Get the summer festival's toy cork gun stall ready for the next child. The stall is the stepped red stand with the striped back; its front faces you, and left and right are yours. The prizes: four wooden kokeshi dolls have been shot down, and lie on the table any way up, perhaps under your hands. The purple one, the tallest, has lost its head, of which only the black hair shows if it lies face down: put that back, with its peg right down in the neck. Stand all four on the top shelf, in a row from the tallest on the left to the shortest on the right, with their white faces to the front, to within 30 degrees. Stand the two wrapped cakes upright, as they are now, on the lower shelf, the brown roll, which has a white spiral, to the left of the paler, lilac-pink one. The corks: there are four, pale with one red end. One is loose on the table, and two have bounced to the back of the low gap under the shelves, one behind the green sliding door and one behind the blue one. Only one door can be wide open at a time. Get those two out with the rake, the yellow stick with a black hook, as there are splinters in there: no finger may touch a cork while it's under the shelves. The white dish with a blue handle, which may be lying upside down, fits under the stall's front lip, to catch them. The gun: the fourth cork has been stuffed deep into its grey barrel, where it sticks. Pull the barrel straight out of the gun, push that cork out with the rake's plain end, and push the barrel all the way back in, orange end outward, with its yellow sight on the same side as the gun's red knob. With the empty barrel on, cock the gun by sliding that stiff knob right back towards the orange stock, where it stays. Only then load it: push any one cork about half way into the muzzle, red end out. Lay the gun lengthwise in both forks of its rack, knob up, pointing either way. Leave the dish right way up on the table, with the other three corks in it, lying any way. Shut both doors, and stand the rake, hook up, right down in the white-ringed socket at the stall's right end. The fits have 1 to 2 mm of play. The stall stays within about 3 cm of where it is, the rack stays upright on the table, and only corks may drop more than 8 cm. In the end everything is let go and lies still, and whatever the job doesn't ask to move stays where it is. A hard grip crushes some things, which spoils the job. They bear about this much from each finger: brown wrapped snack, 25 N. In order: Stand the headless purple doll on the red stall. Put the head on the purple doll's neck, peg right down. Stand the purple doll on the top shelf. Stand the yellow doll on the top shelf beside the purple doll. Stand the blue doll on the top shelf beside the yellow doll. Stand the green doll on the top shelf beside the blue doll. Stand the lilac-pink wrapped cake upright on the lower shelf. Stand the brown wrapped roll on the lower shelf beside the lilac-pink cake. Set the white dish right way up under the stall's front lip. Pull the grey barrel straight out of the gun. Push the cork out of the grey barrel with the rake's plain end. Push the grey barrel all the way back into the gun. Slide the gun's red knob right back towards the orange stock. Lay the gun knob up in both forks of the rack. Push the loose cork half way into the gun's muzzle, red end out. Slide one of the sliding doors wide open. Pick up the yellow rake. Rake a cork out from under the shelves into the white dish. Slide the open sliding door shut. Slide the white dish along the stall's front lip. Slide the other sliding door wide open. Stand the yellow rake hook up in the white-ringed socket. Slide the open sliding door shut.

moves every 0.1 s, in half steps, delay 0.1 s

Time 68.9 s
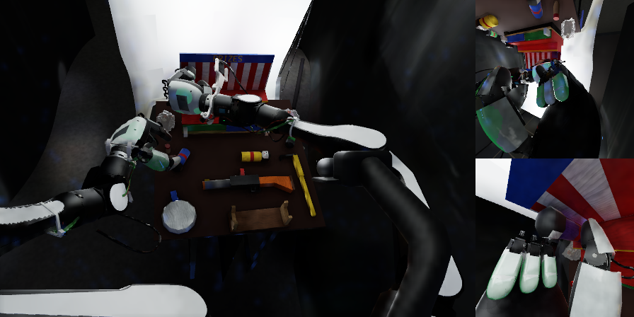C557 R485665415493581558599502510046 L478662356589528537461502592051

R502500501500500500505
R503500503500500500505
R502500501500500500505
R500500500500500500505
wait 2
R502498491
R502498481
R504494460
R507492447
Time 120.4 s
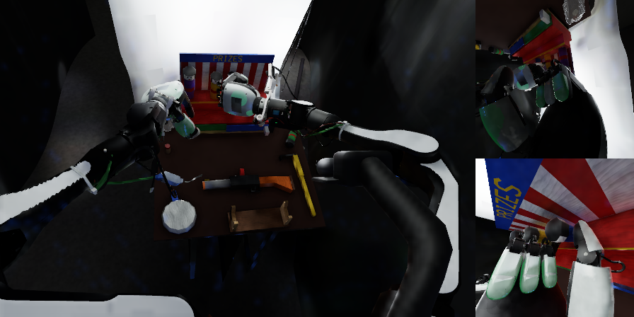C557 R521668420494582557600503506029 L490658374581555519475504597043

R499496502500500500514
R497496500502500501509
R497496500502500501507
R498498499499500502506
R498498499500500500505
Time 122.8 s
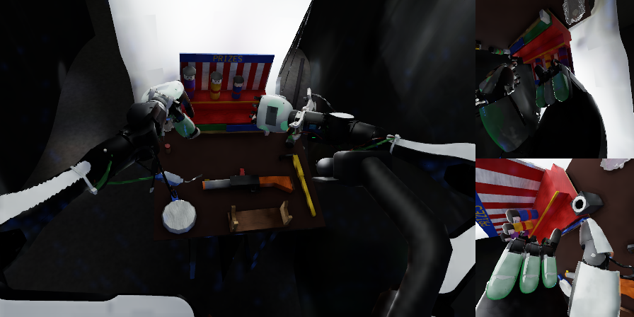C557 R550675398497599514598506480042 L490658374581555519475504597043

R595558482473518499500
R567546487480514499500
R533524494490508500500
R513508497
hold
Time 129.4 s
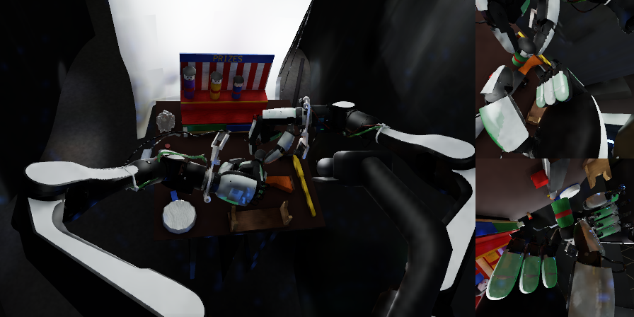C557 R537671363446499416584493447026 L532679357542570558585493447043

L518500519
L514502514
L513502513498502499500
L509500508
L509498508
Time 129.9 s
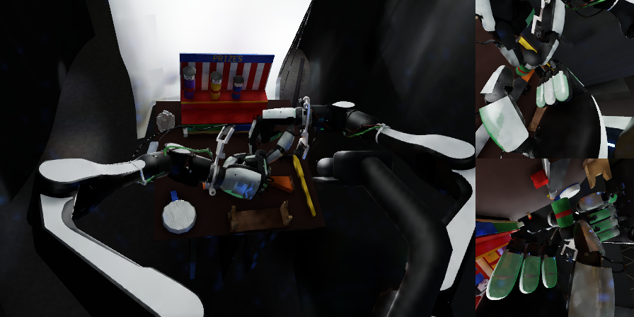C557 R537671363447499416584493447026 L535679361543570557584492447043

L509500508
L510500510
L507500508
L505498504
hold
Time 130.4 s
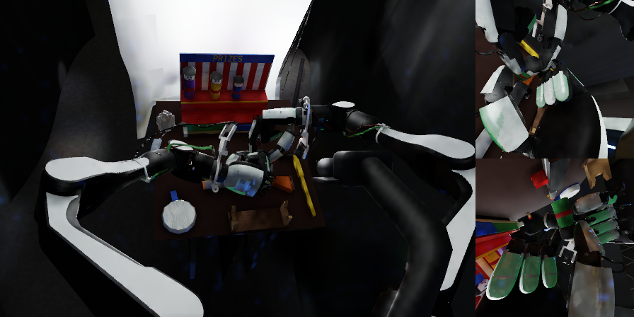C557 R537671363447499416584493447026 L536679363543570557584492447043

hold
hold
L501500498500500500460
L501500498500500500460
L501500498500500500466
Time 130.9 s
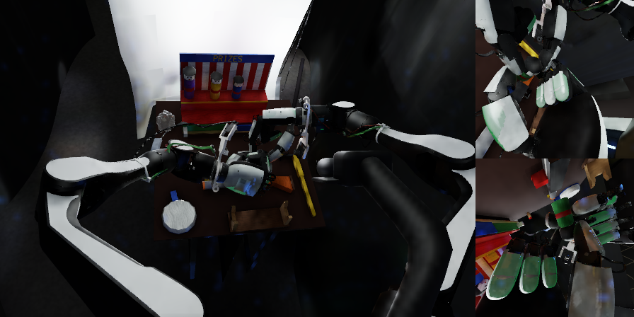C557 R537671363447499416584493447026 L537679363543570557584492447029

L498500499500500500482
L500500500500500500482
L499500502500500500482
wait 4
R500500500500500500525
R500500500500500500525
R500500500500500500521
R500500500500500500512
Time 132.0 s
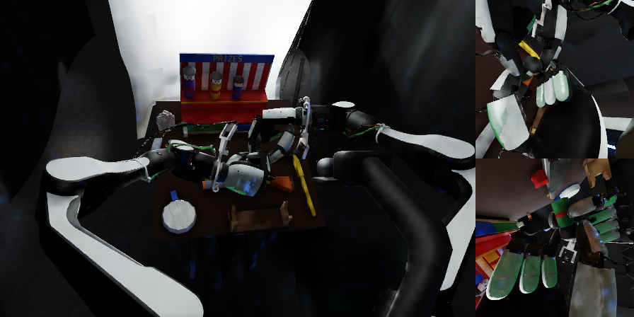C557 R537671363447498416584493447034 L537679363543570557584492447023

R500500500502500501508
R500500500502500501506
R500500500500500500506
R500500500500500500505
R500500500500500500505
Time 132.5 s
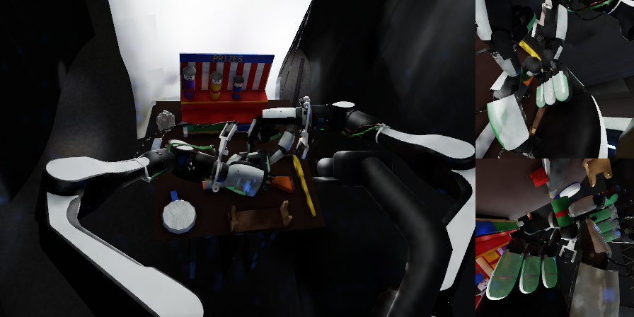C557 R536671363446498416584493447040 L537679363543570557584492447023

R500500500500500500505
R502500501500500500505
R507500508
R512500517
R519502534
R526504544
R529504534
R528502520
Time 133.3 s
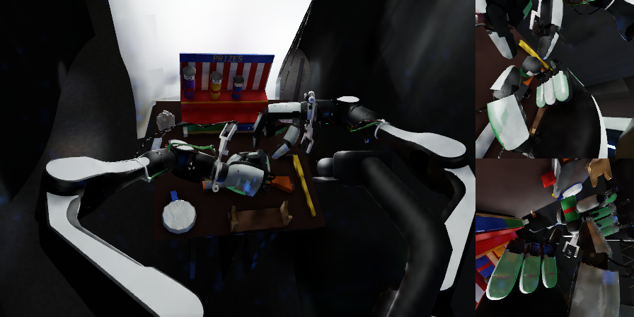C557 R541671369446498416584493446040 L537679363543570557584492447023

R555496486
R583490461
R615484444 L501496524502488501490
R634478446 L502490551502478504490
R612480457 L506478597503458505490
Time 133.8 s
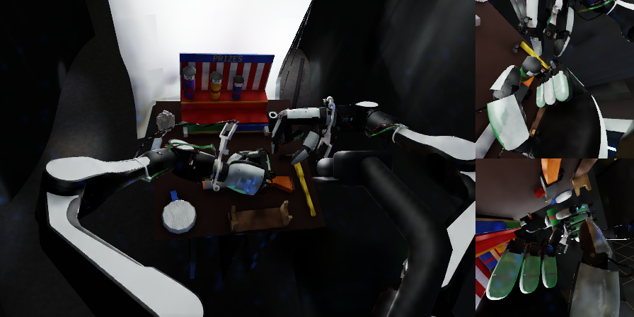C557 R556669362448497415585494448040 L536678366541570559586492450023

R586482470 L509466631505444504490
R545490485 L511462648506436505490
R519494492 L514464651506436505490
R506498499 L521466646506438505490
R500500500 L525466644506438505490
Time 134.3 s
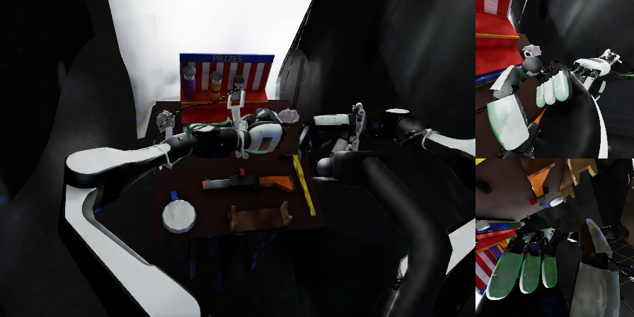C557 R570667358447498416584493447040 L536671398505569572600497496023

L527474610503454505490
L531484576500468503490
L525492536502486501490
L521500509
L508502499
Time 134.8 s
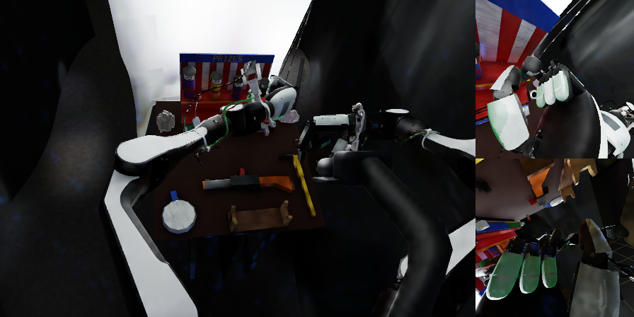C557 R570667357447498415584493447040 L539666419481567572596499526022

hold
hold
hold
L495506506500504500490
L494512511500508500490
L489516517499510502490
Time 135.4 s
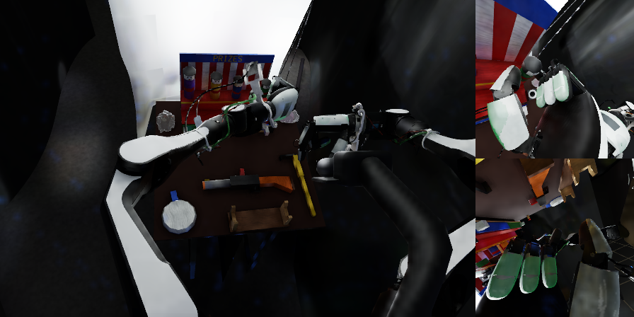C557 R570667358447498416584493447040 L539666419482567572597499525022

L491518518499510502490
L495514516499510502490
L498512512499508502490
L499510507
L500514503
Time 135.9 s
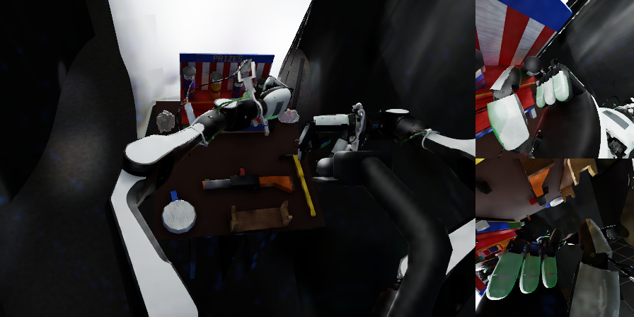C557 R570667358447498416584493447040 L537670423486568572598501518022

L502516501498502499490
L503514500
L503510500
L503506500
L503504500
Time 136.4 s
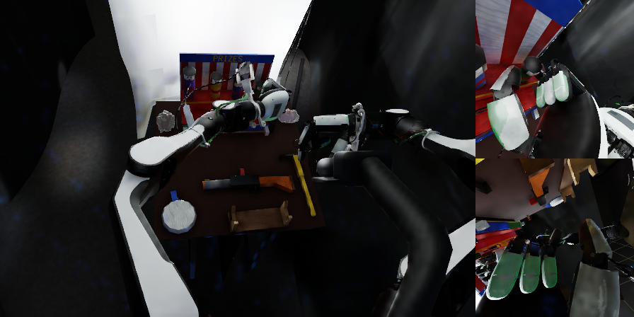C557 R570667358447498416584493447040 L537672423487568572598500517022

hold
hold
hold
R500498516507510498522 L501502498500502500522
R499494533514520496522 L501500498500502500522
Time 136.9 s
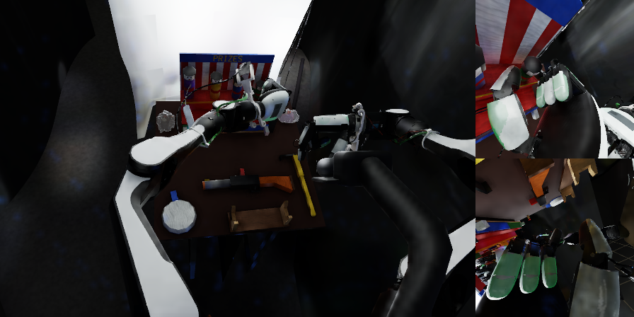C557 R570667358446499416584493446042 L537672423487568572599500517022

R500490564522542489518 L501500498500500500518
R502488589527558486511 L500500500500500500511
R501490609525568482507 L500500500499500502507
R504496616521570481505 L500500500500500500506
R500508624512570479505 L503496490500500500505
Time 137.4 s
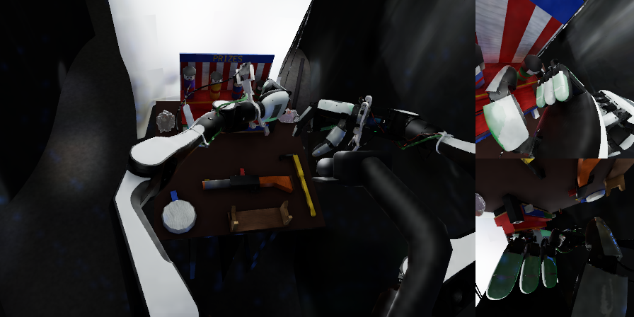C557 R569667377419521445555498417058 L537673423488568572599501516033

R493518626502570478500 L505494478
R489532628492566475500 L507488457
R477542620478560480500 L507484441
R467548610472550480500 L498484445
R470550604474544479500 L490484456497498497500
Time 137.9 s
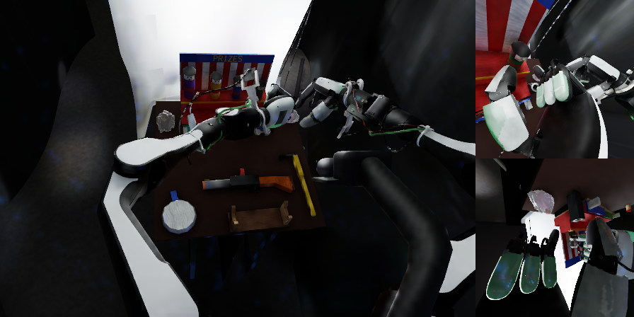C557 R571674407409540494502489401059 L540670414489568572599500515034

R465538572477532487500 L457470460488488490500
R463528545483520492500 L430456459478480482500
R471514520491508498500 L397436455471470472500
R478506508 L376426453466462462500
R487500503 L369432455464438465500
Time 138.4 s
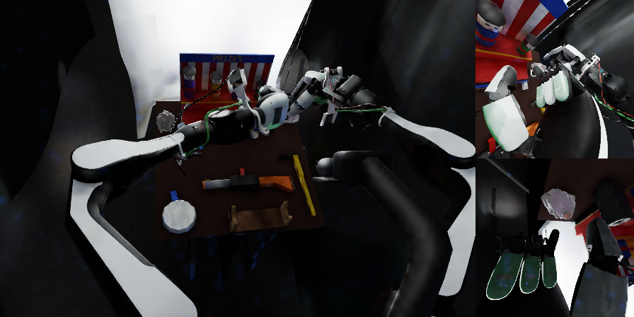C557 R567681420413549506480476405059 L531663403493582557595488529034

R497498503 L368440460463418473500
L385442471474436466500
L404454469479460452500
L404470476478460451500
L396478482475448454500
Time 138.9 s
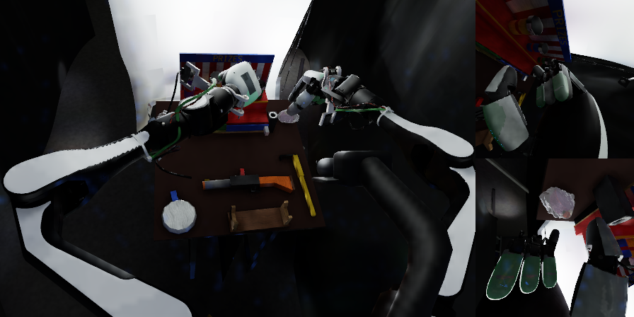C557 R567681421413549506480476405059 L508652393506596527565476572034

L405486487474442456500
L415490490476444457500
L427500495476444457500
L432506499477442455500
L432516504477440458500
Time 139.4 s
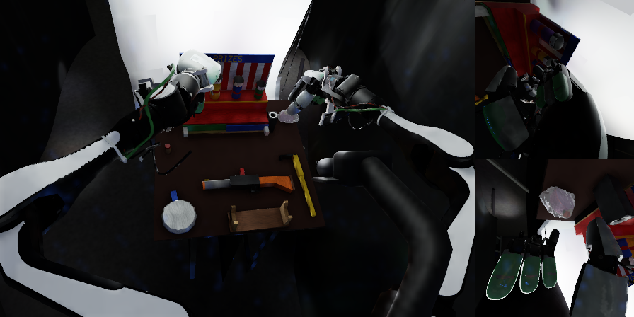C557 R567681421413549506480476405059 L491651390537592513516480597034

L432522507479440460500
L439530512479440460500
L442534515479438462500
L445544520479436465500
L453552523481436469500
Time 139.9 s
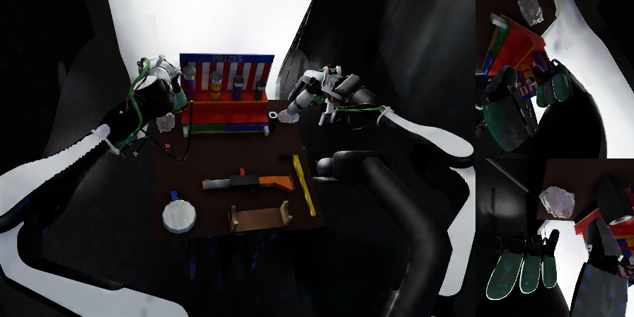C557 R567681421413549506480476405059 L477657392561576523462502592034

L459562528483434473500
L465568531485432475500
L474576535487434481500
L482582542489434486500
L495568535492452494500
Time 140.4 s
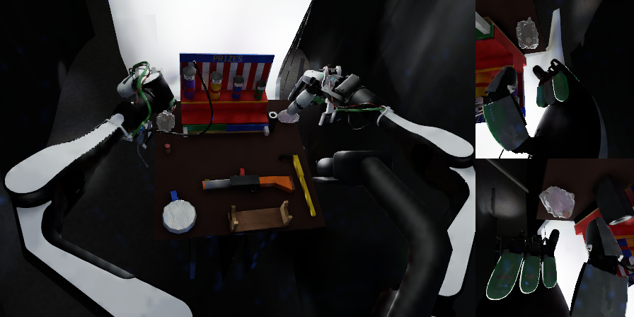C557 R567681421413549506480476405059 L467672399557565551421527555034

L506552528494468498500
L510528516497486500500
L511510509
L505500504
hold
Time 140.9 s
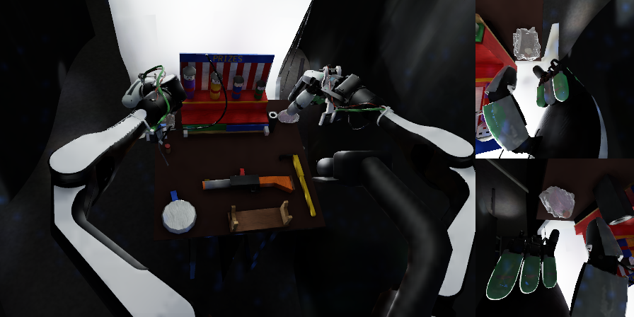C557 R567681421413549506480476405059 L468681403549565558413531539034

L496498502
L496498502
hold
hold
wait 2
R500504500501500498505 L497502500503496500538
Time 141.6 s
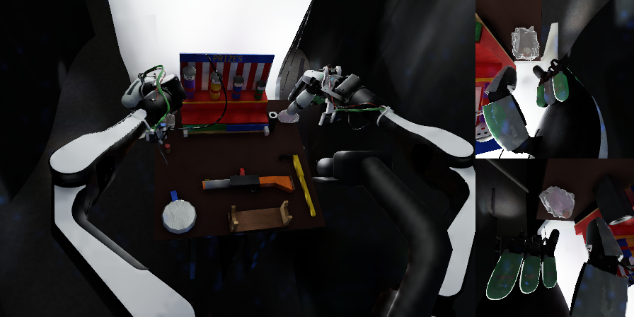C557 R567681421413549506480476405059 L467680404548565559413530538034

R500510500503502497505 L497504500506492502538
R502522501504504498505 L497506500507490503530
R502532501505504497505 L497508500510488503517
R500542497504500495500 L500510500506492502511
R497546495 L504514498502498501508
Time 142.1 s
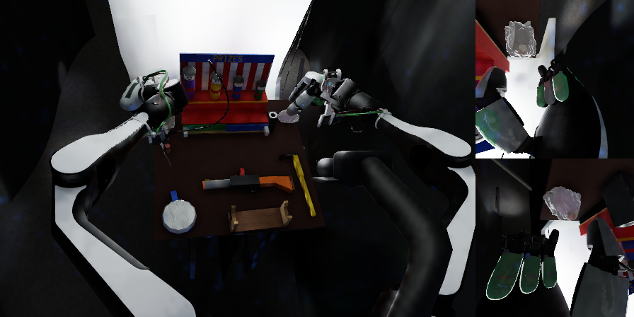C557 R568684422413548512475479405060 L465681405542562567409527532065

R497546495 L504522501502500501506
R498546496 L504532501502500501505
R501538498 L504538498
R501528498 L504536498
R498516499 L506528499
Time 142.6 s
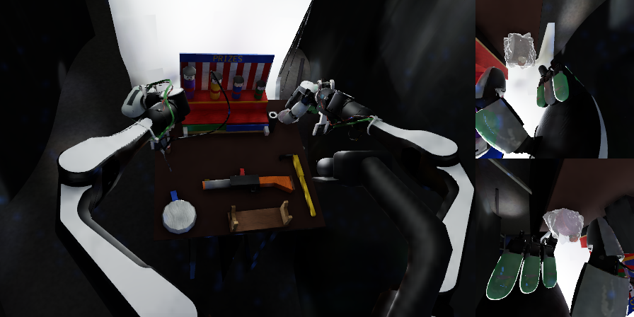C557 R567693422414549511476480405061 L465687404540562568408526531068

R497508497 L504522501
R498504499 L504520501
L504518501
L504518501
L504512501
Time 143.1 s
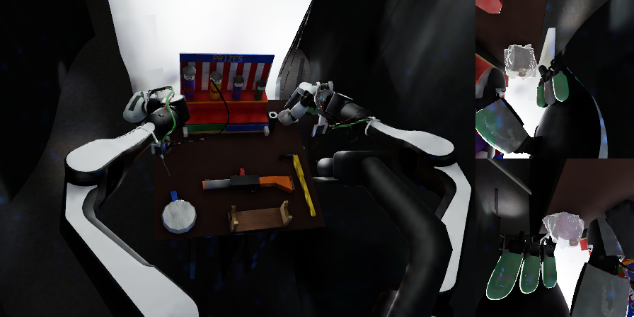C557 R567694422414549511476480405061 L465692404540562568408525531068

L504514501
L503514503
L503512500
L504506501
hold
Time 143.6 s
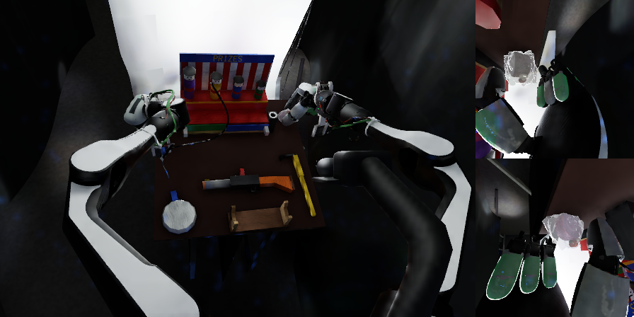C557 R567694422414549511477480405061 L465694404540562567408525531068

hold
hold
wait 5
R500500500500500500460 L500502500500500500460
R500502500500500500460 L498504499500500500460
R500502500500500500460 L498504499500500500460
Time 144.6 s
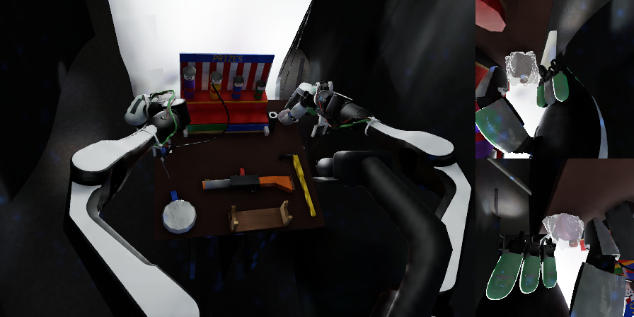C557 R567694422414549511477480405046 L466695404540562568409526531052

R500502500500500500466 L500504500500500500460
R500500500500500500478 L500502500500500500470
R500500500500500500485 L500500500500500500479
R500498500500500500485 L500500500498500499479
R500496500500500500486 L500500500498500499479
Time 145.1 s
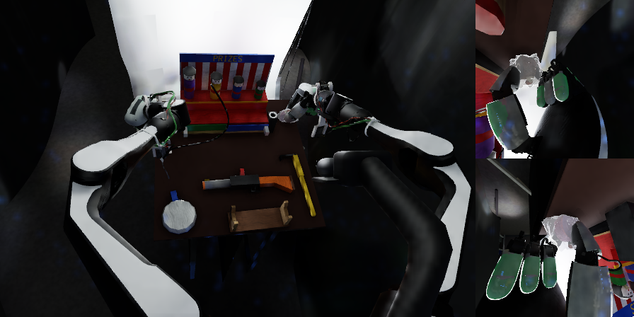C557 R567695421414549511477480405019 L466695404540562568409526531025

R500480500 L500482500
R502464501 L500468500
R502454501 L499456502
R505450504 L496450502
R507468503 L494464501
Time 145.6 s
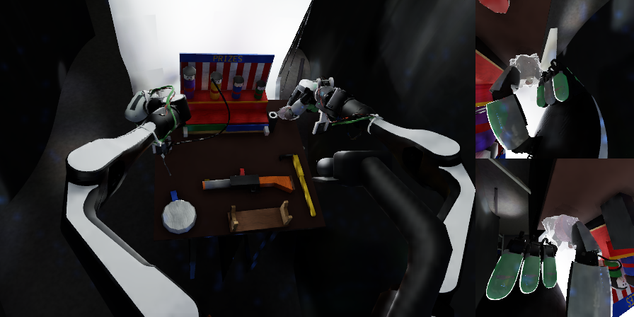C557 R566690421414550510478480405019 L467690404541562567409526532025

R507482503 L494480501
R507494501 L496494499
R504498501
R503498500
hold
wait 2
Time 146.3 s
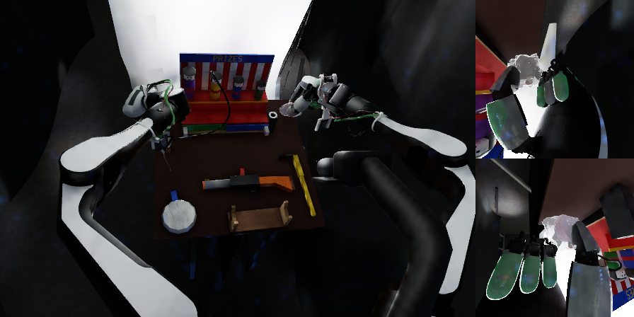C557 R567687421414550510477480405019 L466687405541561567409526532025

hold
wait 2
R505484491500504500490
R511470483498508499490
R521440468498514499490
R531420456500520500490
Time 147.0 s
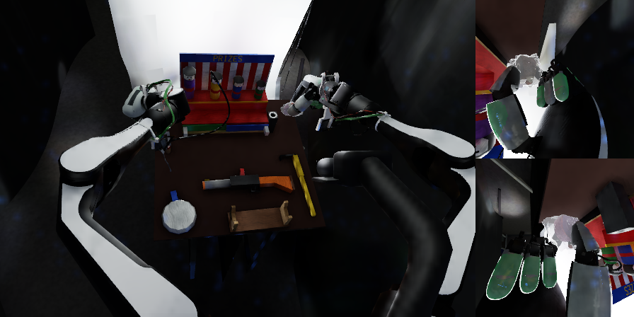C557 R567683419415550513473479406019 L466687405541562567409526532025

R535402444502528501490
R536396437501534498490
R516402436501546498490
R493410435500554500490
R452452451498556499490
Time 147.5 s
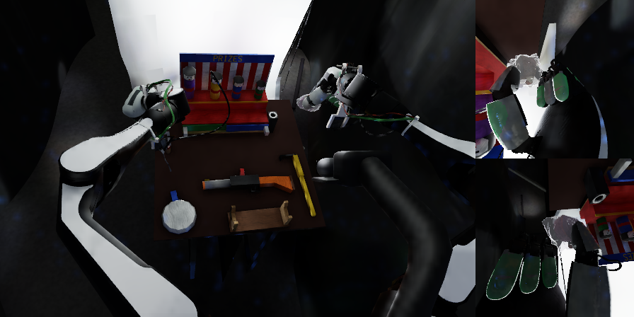C557 R573661407423550538446479418019 L466687405541562567409526532025

R416488470500556500490
R387530491499542494490
R372558502498532493490
R372574515498524496490
R380580518497520495490
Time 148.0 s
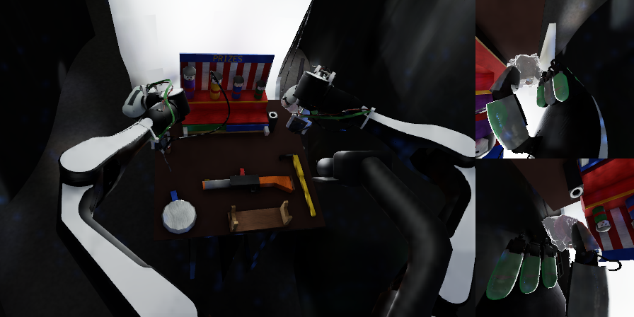C557 R556662404445548569417479449019 L466687405541562567409526532025

R403566514497512497490
R424550508497508497490
R455528502
R477512500
R491504498
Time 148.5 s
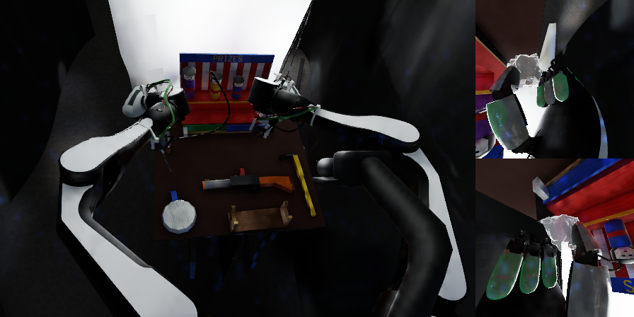C557 R540673407453550573412479457019 L466687405541562567409526532025

R498504499
hold
hold
hold
hold
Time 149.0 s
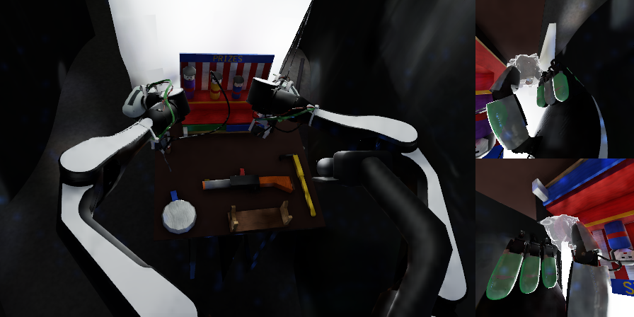C557 R540674407453550573412480458019 L466687405541562567409526532025

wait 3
R497506503
R495512506
R491520508
R488522508
R488520508
R489514507
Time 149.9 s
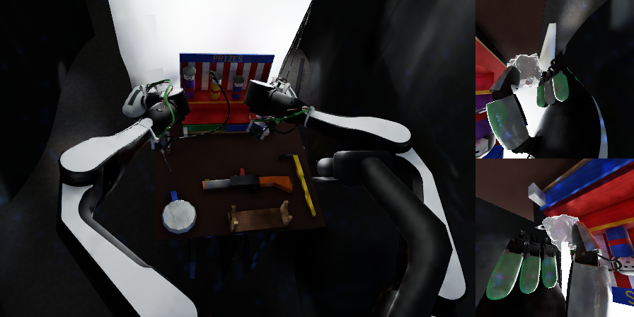C557 R539677409454550573411480458019 L466687405541562567409526532025

R493512505
R493514502
R493516502
R496512502
R497510500
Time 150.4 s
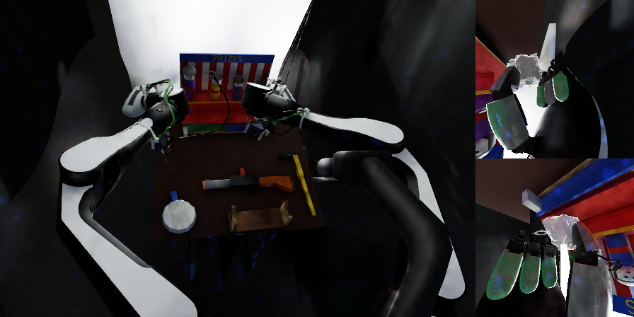C557 R538680410454550574411480458019 L466687405541562567409526532025

R500512497
R500510497
R500510497
R500510497
R500510497
R498510499
R498510499
R500510497
R500510497
R500510497
R498508499500498500521
R498506499500498500521
R498502499500500500517
R500494500500502500510
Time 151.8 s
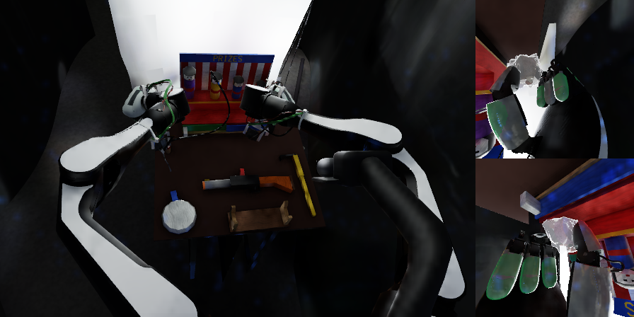C557 R538681410454550573412481457024 L466687405541562567409526532025

R499492502500502500507
R500494503500500500506
R502486494500500500505
R503476490502500501505
R511456480500500503505 L508490491
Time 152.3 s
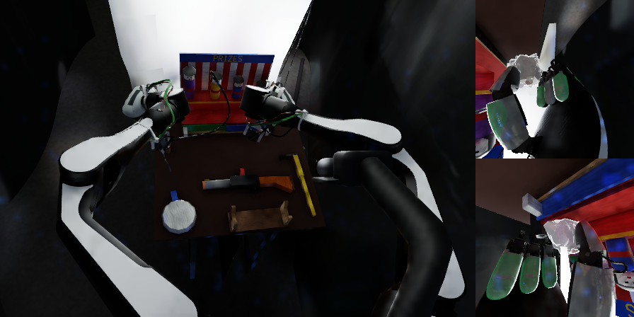C557 R538681409454550573411481458029 L466687405541562567409526532025

R523444475 L514480480500498500490
R532444477500498503500 L533456462501490498490
R536452481 L547438448501484498490
R543468478501490498500 L568434457500480500490
R549480475502482494500 L583440474502476501490
